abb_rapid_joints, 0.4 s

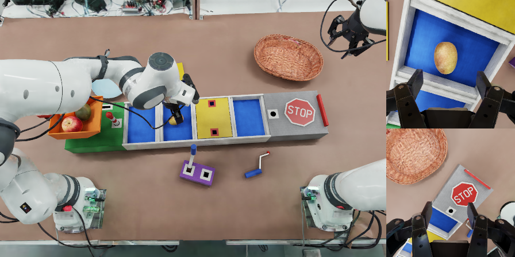R joints 19 -23 -12 -129 -5 108 63, 446 -480 371, 1 0 -100, -79 -61 -1, 57. L joints -47 7 -8 -131 0 139 13, 310 102 154, -1 -2 -100, -92 -40 1, 74. Camera -80 9 1036, 34 2 -94, -1 -100 -2
T_ROB_R: MoveAbsJ [19.1,-22.8,-12.3,-128.5,-5.2,108.3,63.2], vmax, fine, tool0;
T_ROB_R: g_MoveTo 57.3;
T_ROB_L: MoveAbsJ [-46.6,7.2,-7.9,-130.6,0.1,139.1,12.9], vmax, fine, tool0;
T_ROB_L: g_MoveTo 73.9;

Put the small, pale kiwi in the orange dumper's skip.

T_ROB_R: MoveAbsJ [18.9,-22.9,-13.9,-125.8,-5.6,104.9,58.7], vmax, fine, tool0;
T_ROB_R: g_MoveTo 58.1;
T_ROB_L: MoveAbsJ [-47.0,8.1,-7.8,-129.7,1.1,138.3,11.6], vmax, fine, tool0;
T_ROB_L: g_MoveTo 74.2;
